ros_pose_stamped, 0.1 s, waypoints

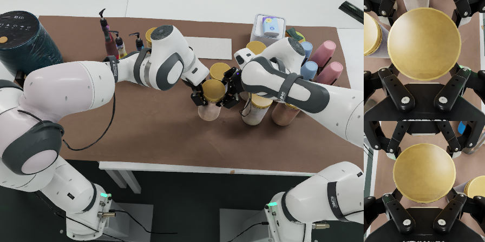R 352 -95 197, 1 54 -84, 100 -5 -2, 83. L 354 -49 196, -2 -43 -90, -100 3 1, 83. Camera -196 18 1077, 44 2 -90, 5 -100 0
right_pose: {position: {x: 0.3518, y: -0.0955, z: 0.1968}, orientation: {x: -0.696, y: -0.659, z: -0.201, w: 0.201}}
right_gripper: {position: 0.0828}
left_pose: {position: {x: 0.3539, y: -0.0490, z: 0.1956}, orientation: {x: 0.678, y: -0.701, z: 0.151, w: 0.161}}
left_gripper: {position: 0.0825}

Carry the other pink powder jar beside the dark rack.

right_pose: {position: {x: 0.3562, y: -0.1314, z: 0.1856}, orientation: {x: -0.678, y: -0.673, z: -0.210, w: 0.207}}
right_gripper: {position: 0.0716}
left_pose: {position: {x: 0.3579, y: -0.0875, z: 0.1836}, orientation: {x: 0.686, y: -0.691, z: 0.159, w: 0.164}}
left_gripper: {position: 0.0720}
